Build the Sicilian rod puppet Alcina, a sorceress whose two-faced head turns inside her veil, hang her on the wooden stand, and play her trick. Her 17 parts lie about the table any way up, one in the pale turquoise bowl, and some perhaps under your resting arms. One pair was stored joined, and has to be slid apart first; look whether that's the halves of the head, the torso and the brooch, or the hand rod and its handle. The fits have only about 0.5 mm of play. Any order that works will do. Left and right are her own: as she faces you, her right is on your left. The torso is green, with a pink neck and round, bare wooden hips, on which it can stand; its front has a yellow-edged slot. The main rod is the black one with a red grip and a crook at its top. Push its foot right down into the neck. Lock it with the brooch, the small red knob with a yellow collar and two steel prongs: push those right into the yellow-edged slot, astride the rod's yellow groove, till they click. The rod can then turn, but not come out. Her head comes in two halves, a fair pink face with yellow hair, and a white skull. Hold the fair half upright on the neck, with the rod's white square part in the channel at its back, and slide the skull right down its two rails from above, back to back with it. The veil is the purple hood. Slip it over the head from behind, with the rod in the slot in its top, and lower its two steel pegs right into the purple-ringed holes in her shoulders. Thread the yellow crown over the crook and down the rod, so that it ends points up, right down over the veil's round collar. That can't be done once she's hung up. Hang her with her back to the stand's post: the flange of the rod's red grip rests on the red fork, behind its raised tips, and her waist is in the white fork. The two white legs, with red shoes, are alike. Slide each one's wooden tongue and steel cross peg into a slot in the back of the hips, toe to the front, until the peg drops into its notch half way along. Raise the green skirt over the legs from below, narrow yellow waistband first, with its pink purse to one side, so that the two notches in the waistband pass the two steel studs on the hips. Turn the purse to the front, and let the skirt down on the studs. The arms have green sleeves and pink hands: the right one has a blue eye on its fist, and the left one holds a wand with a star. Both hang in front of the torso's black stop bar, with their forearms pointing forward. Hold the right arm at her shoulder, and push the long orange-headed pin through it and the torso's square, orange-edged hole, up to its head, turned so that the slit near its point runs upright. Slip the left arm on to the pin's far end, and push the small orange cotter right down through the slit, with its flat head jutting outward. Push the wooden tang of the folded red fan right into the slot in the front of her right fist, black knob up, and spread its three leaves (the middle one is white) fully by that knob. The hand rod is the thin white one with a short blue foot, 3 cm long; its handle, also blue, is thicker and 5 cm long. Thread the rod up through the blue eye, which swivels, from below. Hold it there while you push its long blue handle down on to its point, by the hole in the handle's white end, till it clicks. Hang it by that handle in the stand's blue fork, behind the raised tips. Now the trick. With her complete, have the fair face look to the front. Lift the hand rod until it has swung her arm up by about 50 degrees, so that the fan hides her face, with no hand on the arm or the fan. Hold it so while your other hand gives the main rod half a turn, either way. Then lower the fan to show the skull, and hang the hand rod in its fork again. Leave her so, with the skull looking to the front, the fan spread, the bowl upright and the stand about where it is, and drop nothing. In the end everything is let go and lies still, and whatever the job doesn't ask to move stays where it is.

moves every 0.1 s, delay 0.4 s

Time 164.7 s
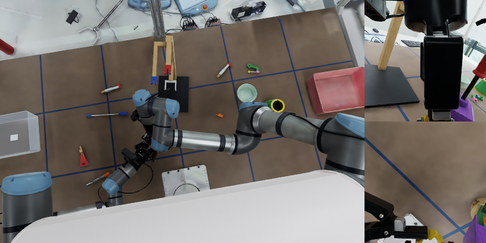C579 R462789277512586450563532571048 L460789277563531571577461449033

R499496503
hold
hold
R501503499
R501503499
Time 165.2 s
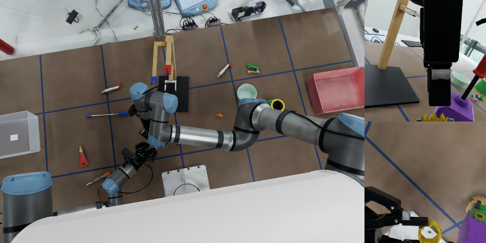C579 R460782282512586450563532571048 L460789277563532571577461449033

R501503499
R501503499
R501503499
R501502499
R501502499
hold
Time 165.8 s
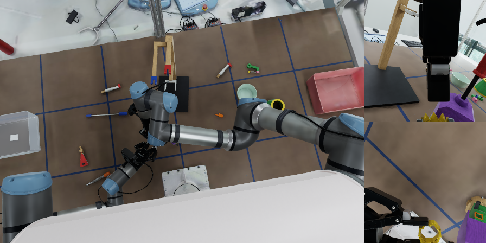C579 R460781282512586450563533571048 L460789277563532571577461449033

hold
hold
hold
hold
R494491508
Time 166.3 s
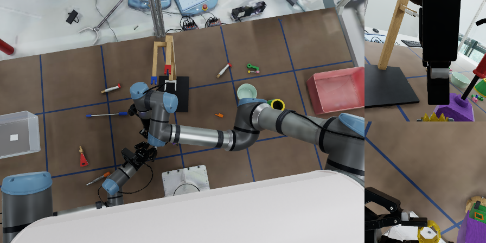C579 R460782282512586450563532571048 L460789277563531571577461449033

R489482517501500501500
R481465531504501503500 L502492508494499495490
R473449544506502505500 L504483517489498490490
R474434551508503507500 L505472531479497481490
R477423554511503508500 L506463542471495473490
R496415543512504510500 L506458549464494467490
R514411531514504510500 L506455553459493463490
R535411512513504511500 L506454552457493460490
R551415498513504510500 L506455550455492459490
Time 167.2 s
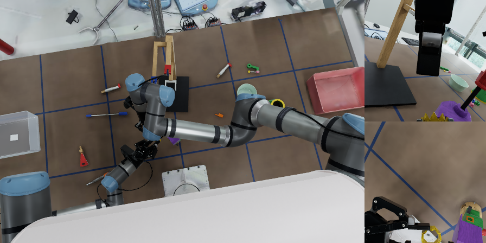C579 R456774289510588453563532571048 L461786279564532570575454452033

R556422495511503508500 L508456545454492459490
R553426494509503507500 L509458540454492459490
R539445497506502505500 L513462528457493461490
R526463498504501503500 L516465517459494463490
R515479500502501502500 L519471501468495471490
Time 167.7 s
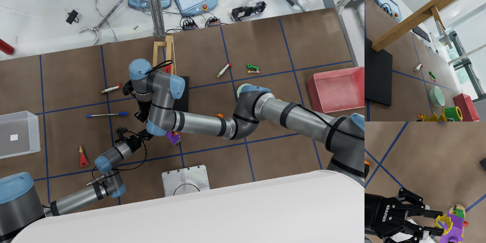C579 R460747299498594465563528573048 L463772296573533560549414487033

R508489500 L521477489475496478490
R504494501 L520483483484498486490
R502496501 L520486479491499491490
R501497500 L515491483495499495490
R500498500 L510494488498500498490
